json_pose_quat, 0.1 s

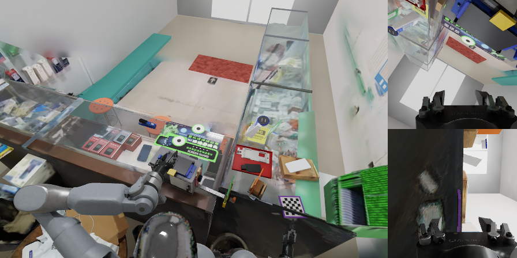R 230 -594 3, 90 -45 0, 0 0 100, 66. L 474 16 347, 89 -32 -33, 14 87 -47, 55. Camera -105 -49 1154, 67 -5 -74, -6 -100 1
{"right": {"position": [0.230, -0.594, 0.003], "rotation": [0.601, 0.602, 0.373, 0.372], "gripper": 0.066}, "left": {"position": [0.474, 0.016, 0.347], "rotation": [0.527, -0.071, 0.811, -0.244], "gripper": 0.055}}

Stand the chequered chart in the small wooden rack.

{"right": {"position": [0.236, -0.597, 0.003], "rotation": [0.601, 0.602, 0.373, 0.371], "gripper": 0.041}, "left": {"position": [0.474, 0.016, 0.346], "rotation": [0.526, -0.071, 0.812, -0.244], "gripper": 0.056}}
